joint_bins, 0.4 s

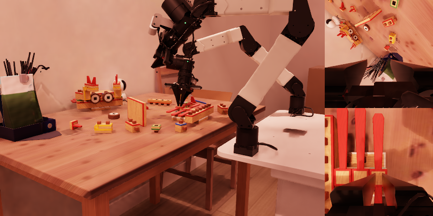R joints 31 138 122 -64 -17 117, 414 1 67, -3 34 -94, 100 8 0, 11. L joints 12 58 59 -42 16 -35, 309 317 271, 76 -12 -64, -37 73 -57, 47. Camera -296 1139 334, 56 -80 -21, -82 -58 0

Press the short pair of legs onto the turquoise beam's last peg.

128 130 126 129 129 128 27 128 128 128 128 128 128 139
